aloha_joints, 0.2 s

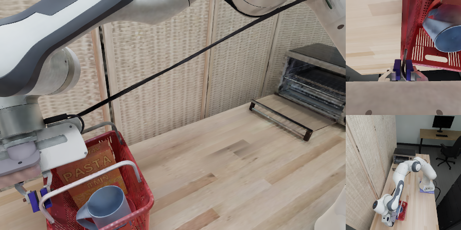R joints 21 44 38 -90 3 107 -76, 322 537 179, -56 1 -83, -8 -100 4, 8. Camera -77 519 560, 72 -47 -51, -55 -84 1
[0.367, 0.768, 0.664, -1.564, 0.045, 1.863, -1.322, 0.10]

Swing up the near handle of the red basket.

[0.355, 0.792, 0.680, -1.542, 0.067, 1.847, -1.362, 0.00]
